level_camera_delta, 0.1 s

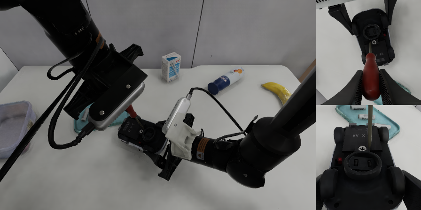R -3 396 232, -73 48 49, 43 -23 87, 80. L -69 257 237, 22 96 16, -62 27 -74, 19. Camera 465, 0 75 66, 100 -1 0

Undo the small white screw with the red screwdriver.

R500500500500500500459 L497510499497500502487
